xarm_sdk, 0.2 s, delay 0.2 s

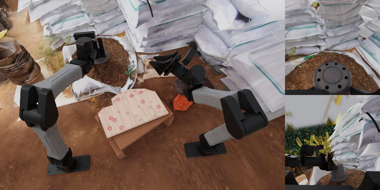R 359 -120 275, 61 72 33, 80 -56 -23, 41. L 547 176 197, 96 0 -29, 0 -100 2, 71. Camera -145 -26 829, 51 -4 -86, -11 -99 -2
right.set_servo_cartesian([359.2, -119.7, 274.5, -34.3, -66.2, -93.3])
right.set_gripper_position(476)
left.set_servo_cartesian([546.8, 176.4, 197.1, 176.9, -73.0, 2.9])
left.set_gripper_position(819)

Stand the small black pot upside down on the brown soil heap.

right.set_servo_cartesian([359.2, -119.7, 274.5, -34.0, -66.1, -93.5])
right.set_gripper_position(472)
left.set_servo_cartesian([553.3, 176.7, 190.5, 184.2, -76.3, -4.0])
left.set_gripper_position(786)
